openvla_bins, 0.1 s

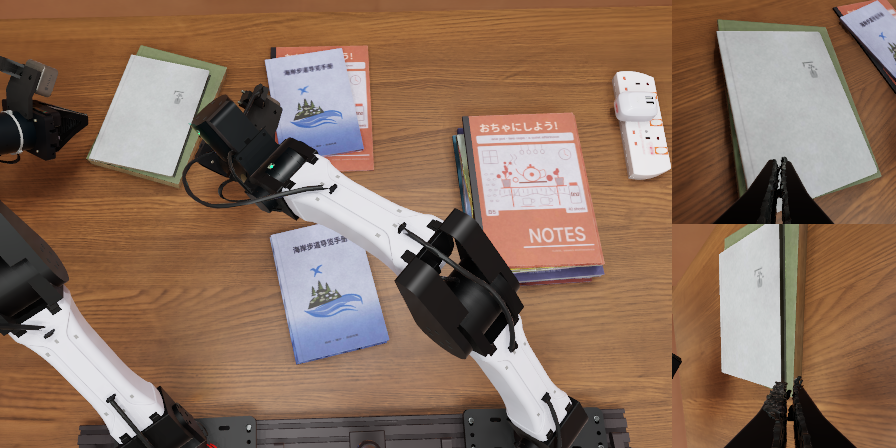R -182 -119 863, -50 -27 82, 74 37 57, 0. L -401 -162 882, 53 -30 79, 83 36 -42, 0. Camera 897, 0 -32 -95

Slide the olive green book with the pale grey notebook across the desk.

123 124 134 127 129 128 0 123 122 135 129 128 128 0
